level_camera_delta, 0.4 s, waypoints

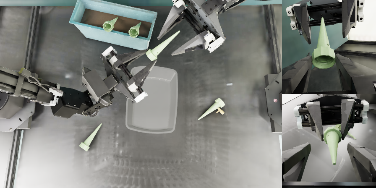R 56 460 241, -80 27 -53, -56 -5 83, 48. L 4 486 213, 81 -21 55, 58 13 -81, 28. Camera 686, -3 97 24, 100 3 0

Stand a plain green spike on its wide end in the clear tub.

R493502500500500500496 L500500500500500500472
